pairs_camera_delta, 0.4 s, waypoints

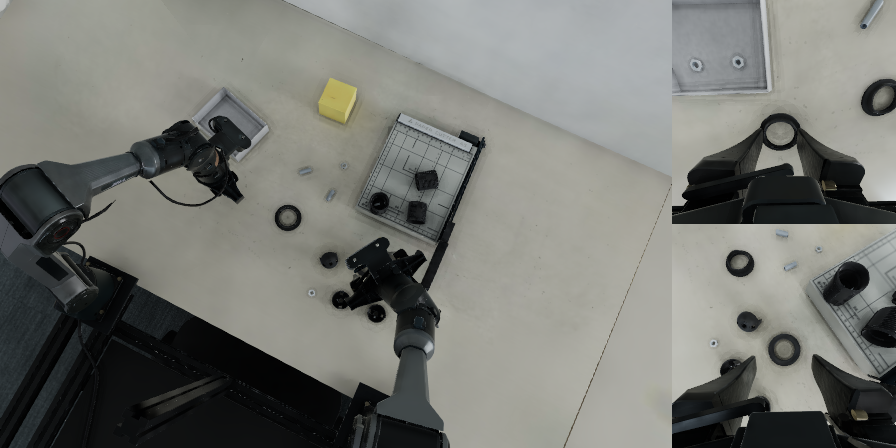R 73 86 1044, -23 -19 95, 84 -53 10, 69. L -236 -93 1097, 1 16 99, 69 71 -12, 42. Camera 1101, 0 -19 -98

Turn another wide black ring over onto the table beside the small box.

R: position x=+3 y=+3 z=+3 rotation rx=-0.6 ry=+0.4 rz=+0.7 grip=+1 | L: position x=-3 y=+7 z=+15 rotation rx=-1.4 ry=-0.7 rz=+0.2 grip=-13
